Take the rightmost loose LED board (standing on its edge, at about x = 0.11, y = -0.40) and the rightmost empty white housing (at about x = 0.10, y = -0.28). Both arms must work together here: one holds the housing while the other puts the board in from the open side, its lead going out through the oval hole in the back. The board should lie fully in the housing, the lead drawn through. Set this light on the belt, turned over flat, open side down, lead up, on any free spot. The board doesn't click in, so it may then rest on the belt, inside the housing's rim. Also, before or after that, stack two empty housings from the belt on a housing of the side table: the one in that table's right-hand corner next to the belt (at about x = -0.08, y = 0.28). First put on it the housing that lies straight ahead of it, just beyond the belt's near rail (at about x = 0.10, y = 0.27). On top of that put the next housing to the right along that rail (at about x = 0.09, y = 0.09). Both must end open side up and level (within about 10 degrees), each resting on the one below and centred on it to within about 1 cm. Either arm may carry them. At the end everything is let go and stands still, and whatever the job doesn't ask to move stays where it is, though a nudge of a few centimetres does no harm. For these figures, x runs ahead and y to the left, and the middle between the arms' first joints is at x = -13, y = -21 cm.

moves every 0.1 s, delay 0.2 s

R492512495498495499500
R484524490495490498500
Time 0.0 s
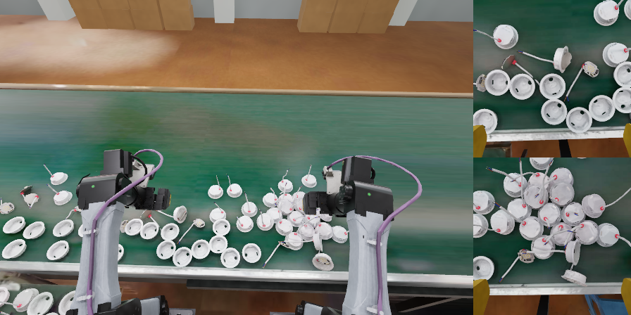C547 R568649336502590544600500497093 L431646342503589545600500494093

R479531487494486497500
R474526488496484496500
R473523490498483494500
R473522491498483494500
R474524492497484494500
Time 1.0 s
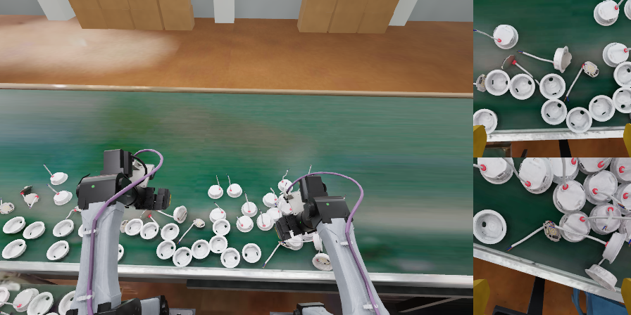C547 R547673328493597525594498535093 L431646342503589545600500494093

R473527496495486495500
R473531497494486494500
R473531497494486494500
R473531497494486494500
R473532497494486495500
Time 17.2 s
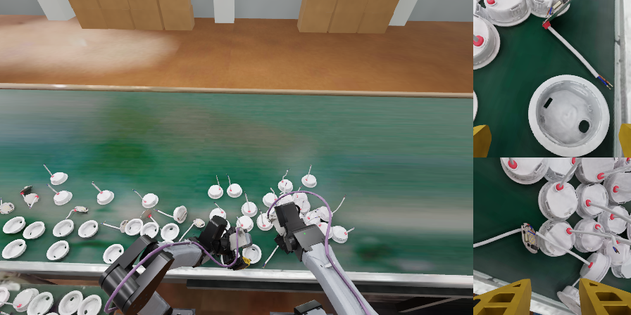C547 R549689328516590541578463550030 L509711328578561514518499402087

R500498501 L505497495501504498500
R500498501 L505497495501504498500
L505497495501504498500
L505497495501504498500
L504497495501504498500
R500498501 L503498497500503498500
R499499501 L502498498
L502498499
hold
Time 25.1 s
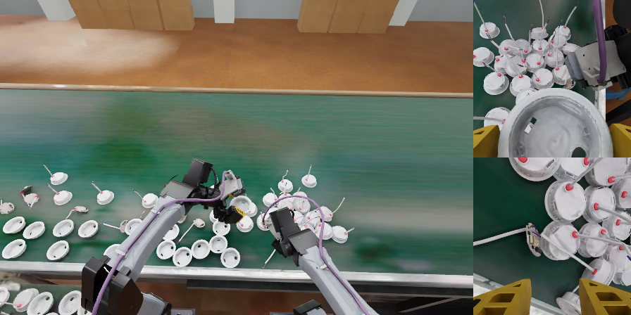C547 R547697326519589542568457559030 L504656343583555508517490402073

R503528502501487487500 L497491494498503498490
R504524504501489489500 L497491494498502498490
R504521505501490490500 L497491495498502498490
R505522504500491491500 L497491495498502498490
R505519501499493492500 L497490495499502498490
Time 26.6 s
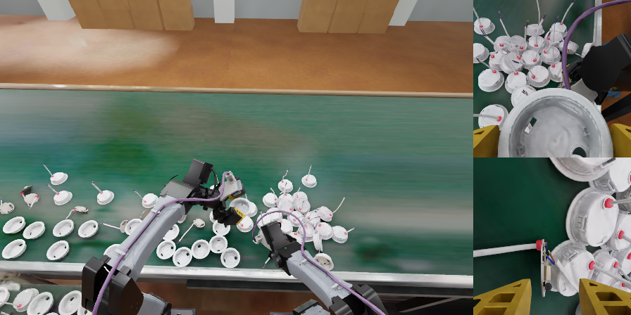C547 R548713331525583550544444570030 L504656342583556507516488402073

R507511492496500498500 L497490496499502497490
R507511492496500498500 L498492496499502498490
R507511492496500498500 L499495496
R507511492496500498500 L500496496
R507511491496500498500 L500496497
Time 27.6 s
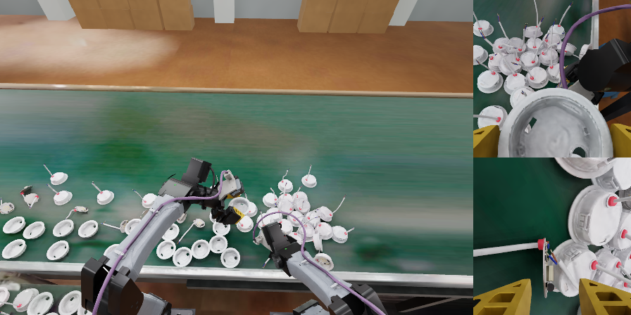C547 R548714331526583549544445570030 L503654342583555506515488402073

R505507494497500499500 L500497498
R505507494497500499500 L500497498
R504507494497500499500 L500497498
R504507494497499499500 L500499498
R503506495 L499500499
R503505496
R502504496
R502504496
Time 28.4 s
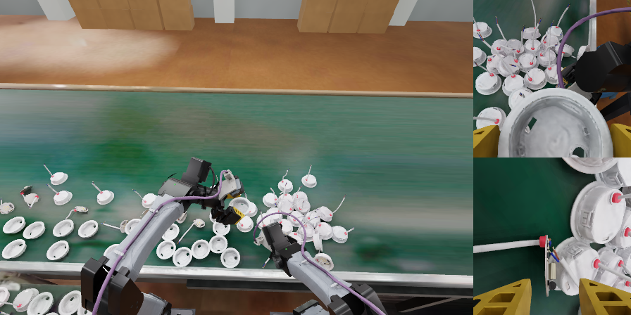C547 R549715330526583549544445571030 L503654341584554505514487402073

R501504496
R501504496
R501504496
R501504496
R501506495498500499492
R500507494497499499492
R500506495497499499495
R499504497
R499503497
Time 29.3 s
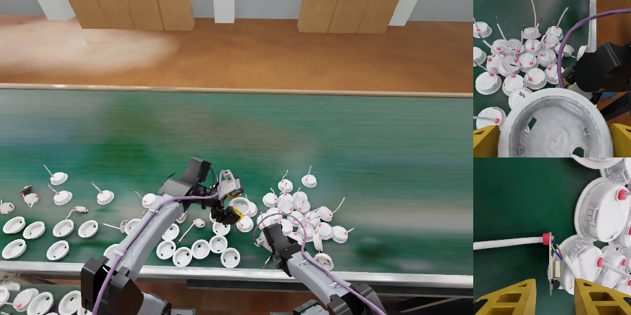C547 R550716329527584547543446572023 L503654341584554505514487402073

R499503498
R499502498
R499502498
R499502498
R499502498
R499502498
R499502498
R499502498
R499502498
R499502498
R500502498
R500501498
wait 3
R500501499500500500477
R500500499500500500477
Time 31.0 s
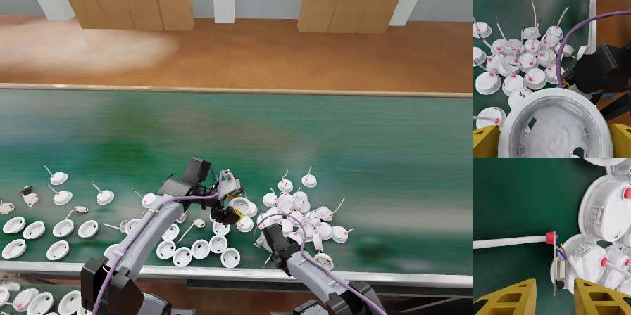C547 R550716329527584546543446573023 L503654341584554505514487402073

R499500499500500500492
hold
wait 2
R492496497
R485491494
R482482491
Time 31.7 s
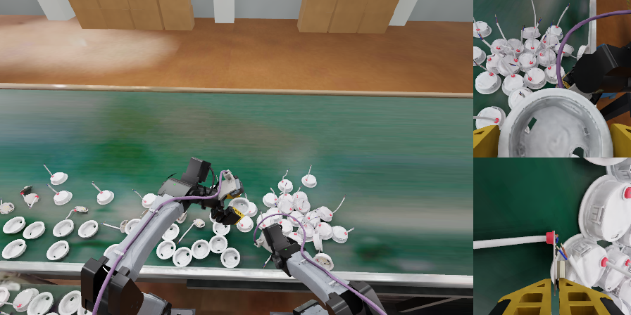C547 R549716329527584547542446573001 L503654341584554505514487402073

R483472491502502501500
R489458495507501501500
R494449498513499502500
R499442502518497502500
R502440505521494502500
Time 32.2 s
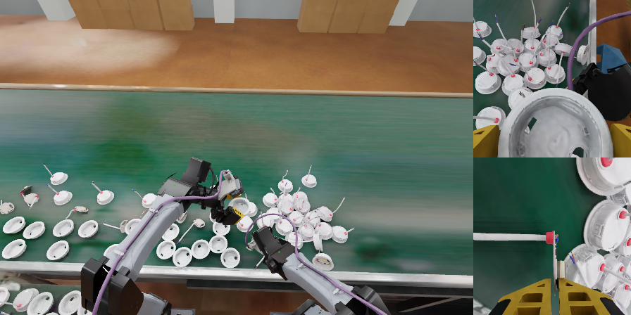C547 R541709326522583551539444574001 L503654341584554505514487402073

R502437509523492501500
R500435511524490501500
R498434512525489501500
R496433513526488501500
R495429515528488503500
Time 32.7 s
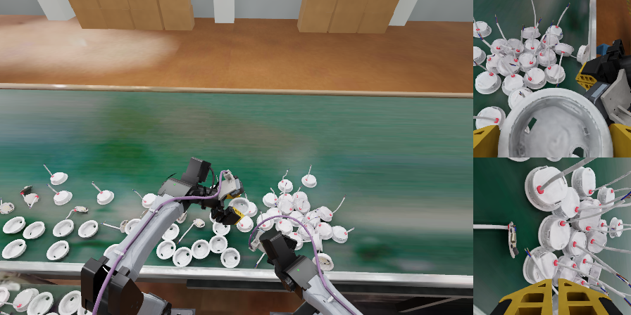C547 R540690327511568572534429562000 L503654341584554505514487402073

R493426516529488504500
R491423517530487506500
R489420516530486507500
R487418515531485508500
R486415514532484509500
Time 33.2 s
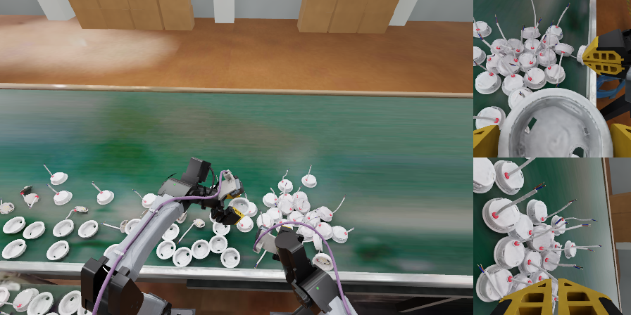C547 R540672331499547589527415545000 L503654341584554505514487402073

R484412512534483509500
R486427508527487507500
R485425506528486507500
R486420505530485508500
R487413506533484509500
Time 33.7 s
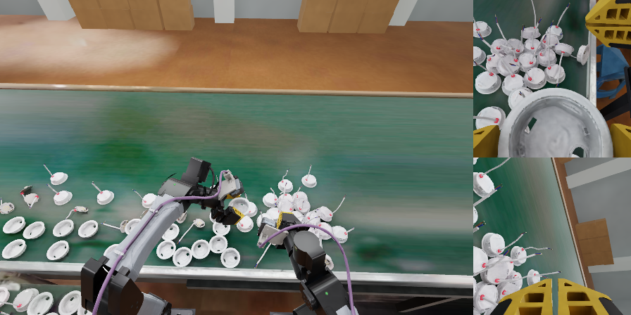C547 R536655336484523596526407527000 L503654341584554505514487402073

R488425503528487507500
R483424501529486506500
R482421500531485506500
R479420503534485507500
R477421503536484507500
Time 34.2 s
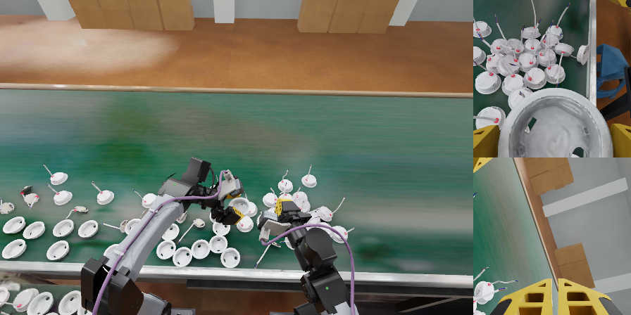C547 R532639341470500595530405510000 L503654341584554505514487402073

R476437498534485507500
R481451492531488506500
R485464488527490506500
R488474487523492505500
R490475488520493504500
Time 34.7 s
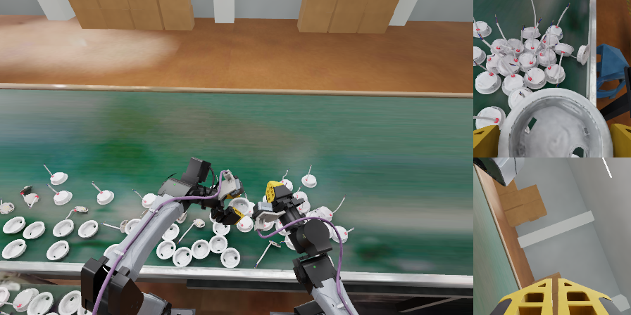C547 R525629347458476588534406491000 L503654341584554505514487402073

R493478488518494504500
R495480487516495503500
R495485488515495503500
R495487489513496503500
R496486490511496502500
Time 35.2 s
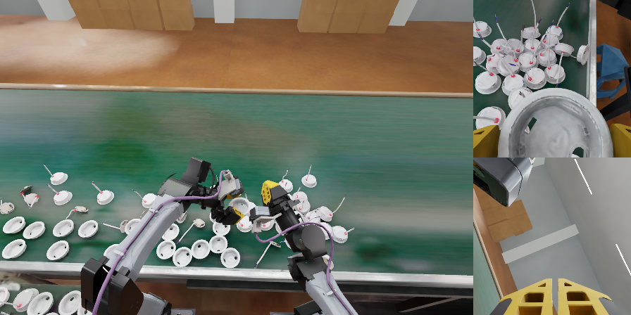C547 R522629347455465582537409482000 L503654341584554505514487402073

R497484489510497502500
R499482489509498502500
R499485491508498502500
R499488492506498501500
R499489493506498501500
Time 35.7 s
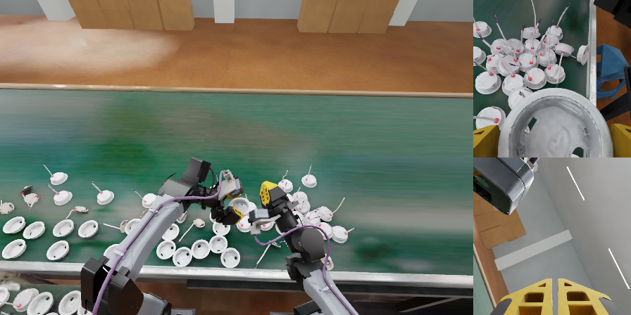C547 R521628346454461579538410478000 L503654341584554505514487402073

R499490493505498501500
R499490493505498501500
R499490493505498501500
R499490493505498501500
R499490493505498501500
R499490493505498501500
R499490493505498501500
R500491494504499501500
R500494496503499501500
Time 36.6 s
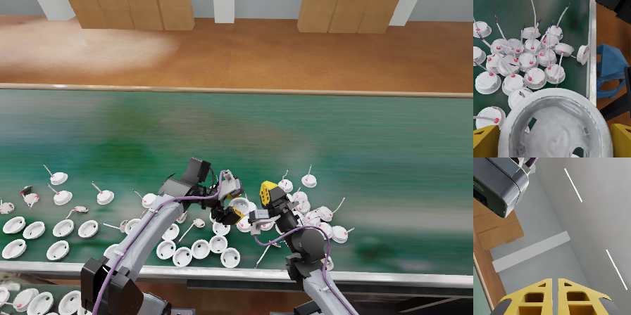C547 R521627345453459578539411476000 L503654341584554505514487402073

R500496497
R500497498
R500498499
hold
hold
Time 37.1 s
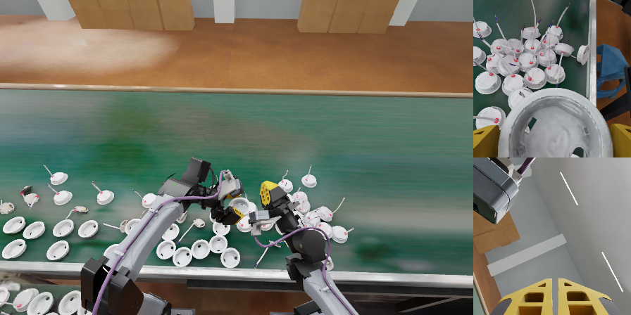C547 R521625344453457577539412474000 L503654341584554505514487402073

hold
R510505497493503501530
R519511494486507502530
R525521493479510503521
R527532498473512504500
R526547507467515504500
R525555510464516503500
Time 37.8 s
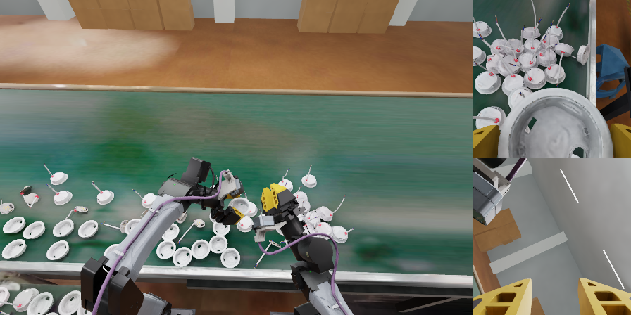C547 R525624338456460580541411478029 L503654341584554505514487402073

R525556509465517503500
R523553505466517503500
R522548502468517504500
R522542499470517504500
R523538497472518504500
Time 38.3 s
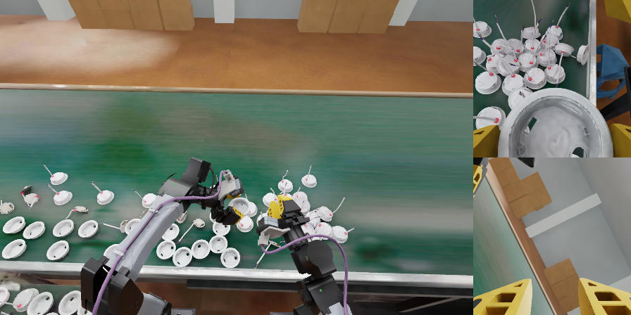C547 R530642338469492595542410506029 L503654341584554505514487402073

R523536495473519504500
R522536494474519504500
R522536494474519504500
R522537495474519503500
R520537495473519503500
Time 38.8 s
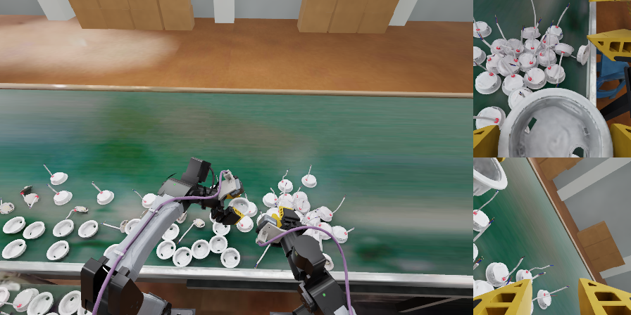C547 R534657336483522596549417527029 L503654341584554505514487402073

R518536493474518503500
R517535492475518503500
R516534491476518503500
R515533491476518503500
R514532492476517503500
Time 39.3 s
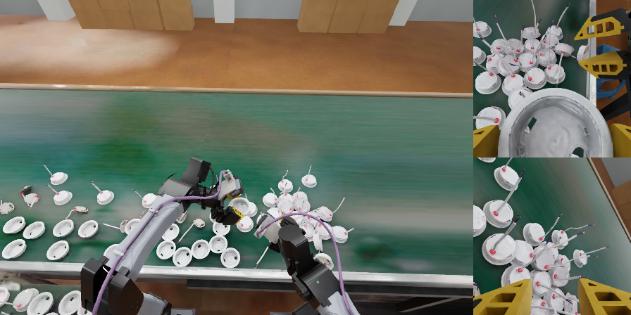C547 R537673334497552585557431544029 L503654341584554505514487402073

R513531492477517503500
R512529492477516503500
R511526492479515503500
R509518493483513503500
R506514494486511503500
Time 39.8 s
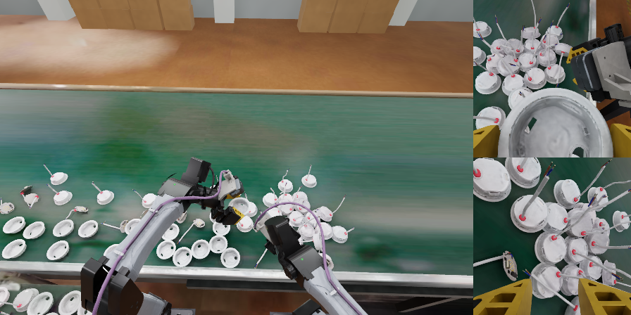C547 R539687332508576565566448553029 L503654341584554505514487402073

R505511494488509503500
R505509495489508502500
R506507495490507502500
R505506496491507501500
R506503496493506501500
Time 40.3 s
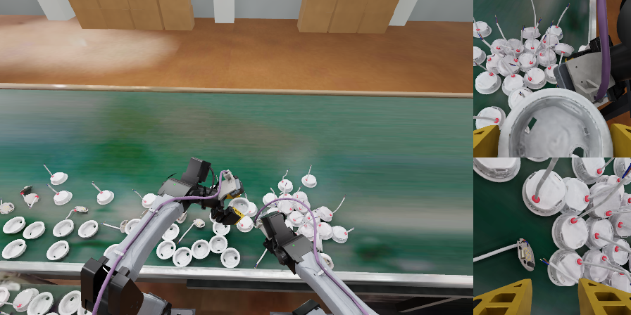C547 R539694331510584553572457554029 L503654341584554505514487402073

R505503496492506500500
R505503496492506500500
R505503496492505500500
R506501496494505500500
R507499495495504500500
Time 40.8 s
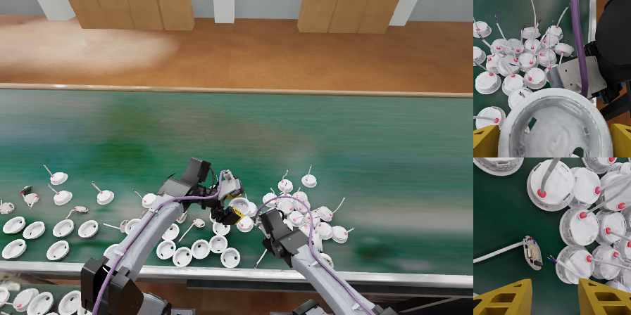C547 R538697331511588547575462554029 L503654341584554505514487402073

R507497496496503499500
R507497496496503499500
R506496496496503499500
R506496496497503499500
R506496497497503499500
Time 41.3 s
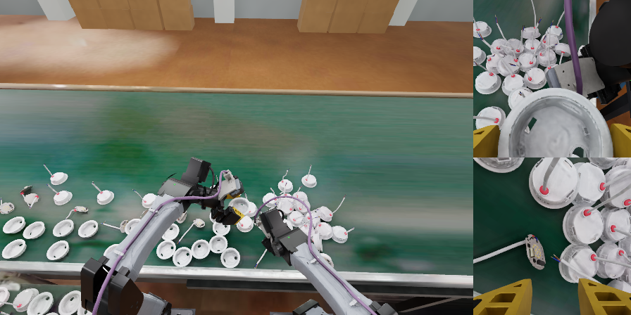C547 R538697331510588546576463553029 L503654341584554505514487402073

R507497496497503499500
R507497496497503498500
R506497496497503498500
R507497496497503498500
R507497496497503498500
R507497496497503498500
R507497496497503498500
R507497496497502498500
R507497496497502498500
R507497496497502498500
R507497496497502498500
R507497496497502498500
R506497497497502498500
R504497498498502499500
R503499498
R502501498
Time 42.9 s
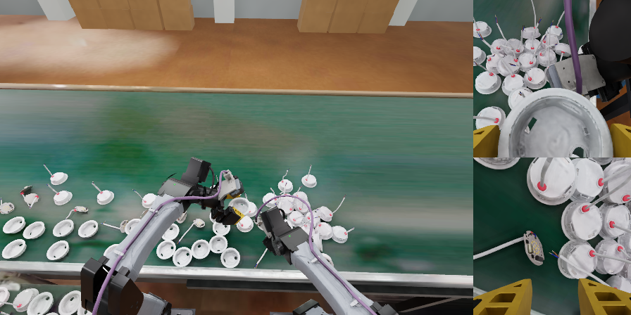C547 R539696330512589544577464553029 L503654341584554505514487402073

R502501499
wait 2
R500509496499495494500
R499517493499490489500
R498525490499485485500
R499531489500481481500
R501531494502480480500
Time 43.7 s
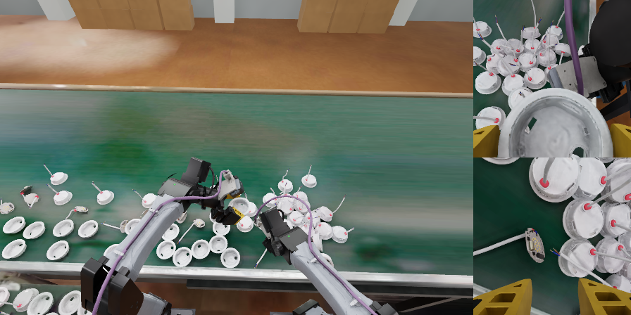C547 R539699328513590542572462558029 L503654341584554505514487402073

R501528500504480481500
R501518504505485486500
R502515508505487487500
R502513510506488489500
R503515508505489489500
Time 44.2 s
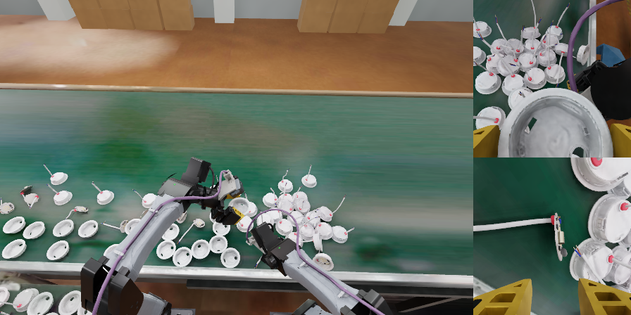C547 R539709325520588544551452572029 L503654341584554505514487402073

R503514507504492491500
R502511509504494494500
R502510509504496495500
R504510507503497496500
R505510507503498496500
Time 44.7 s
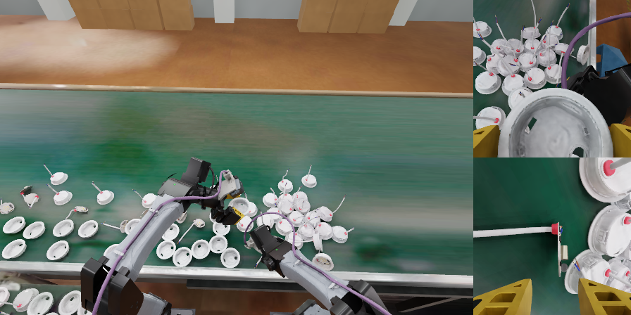C547 R539714327521586547541449575029 L503654341584554505514487402073

R506510507503499496500
R506508505503499497500
R506506503502499497500
R506504501502499497500
R505504501502499497500
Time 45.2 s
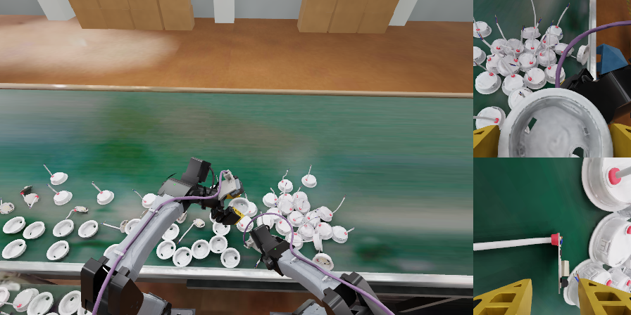C547 R539716329521585548540448575029 L503654341584554505514487402073

R505504500502499497500
R505504499502499497500
R505504499501500497500
R505504499501500497500
R505504499501500497500
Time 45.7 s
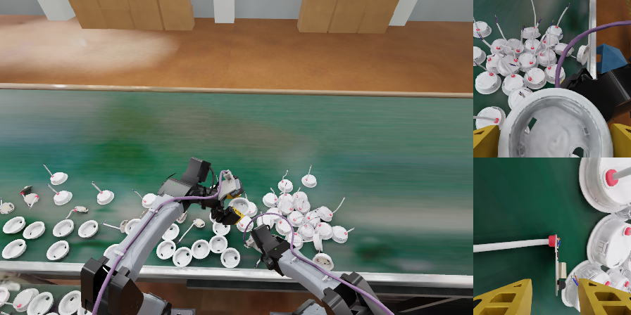C547 R539716330521585549540447575029 L503654341584554505514487402073

R505504499501500497500
R505504499501499497500
R505504499501500497500
R505504499501500497500
R505504499501500497500
R505504499501500497500
R505504499501499497500
R505503499501499497500
R505503500501500497500
R505502500501500497500
R505502500502500497500
R505502500502500497500
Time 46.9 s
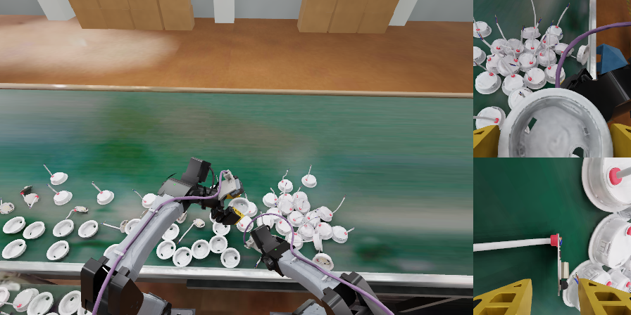C547 R540716329521585548539447575029 L503654341584554505514487402073

R505502500
R504502500
R504502500
R503501500
R503501500
R502501500
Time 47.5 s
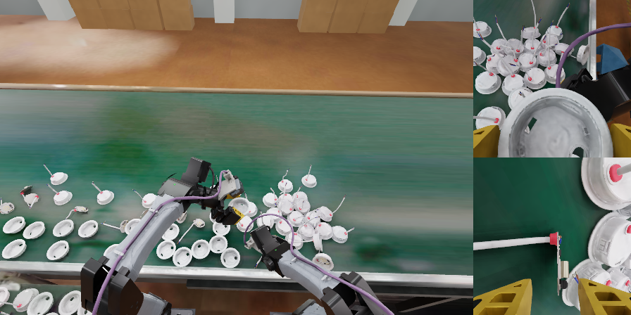C547 R540716330522584549539446575029 L503654341584554505514487402073

R502501499500500499470
R502501499500500499470
R502501499500500499488
R502501499
R502501499
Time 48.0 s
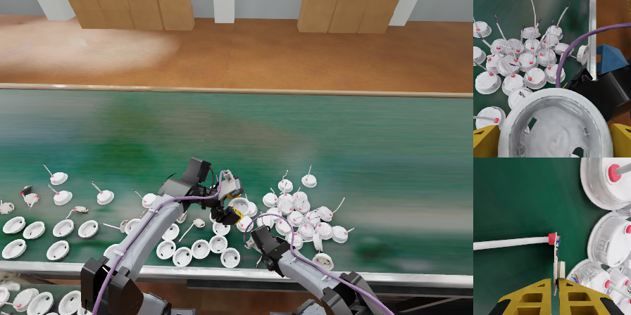C547 R540716330522584549539446575001 L503654341584554505514487402073

R502501499
R502501499
R502501499
R502501499
R502501499
R502501499
R502502499
R502501499
R502501499
R499492501501500499500
R497482502502499499500
R500469505506497500500
R502456508511495502500
R505443512518491504500
R510439513521490504500
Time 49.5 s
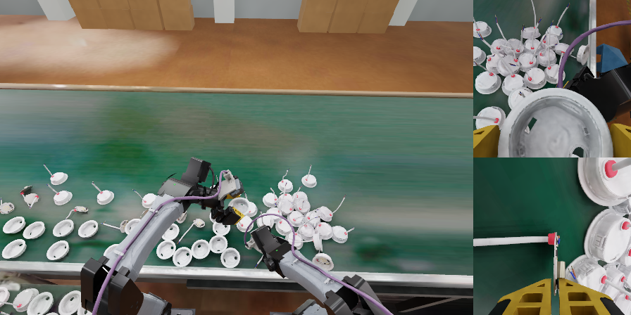C547 R541712330521582553537443574001 L503654341584554505514487402073

R510440511521488503500
R507445509520485502500
R499447508519483503500
R494445510521481504500
R488440512523480506500
